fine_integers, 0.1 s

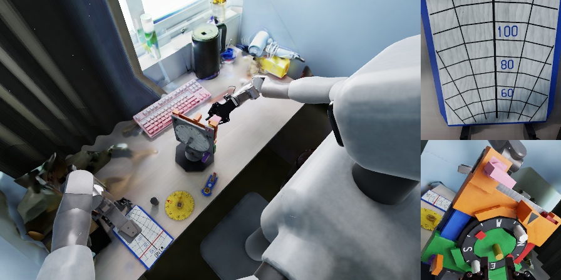R 436 -81 143, -3 100 2, 84 1 54, 18. L 429 362 13, 0 0 -100, -12 99 0, 59. Camera 91 256 798, 37 -36 -85, -69 -72 0
43557,-8149,14321,-8431,-16011,-16133,1843,42868,36190,1290,1860,-31325,-13,5916

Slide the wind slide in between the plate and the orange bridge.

43551,-8137,14325,-8433,-16020,-16135,1810,41089,35948,1195,1851,-31300,-8,6032
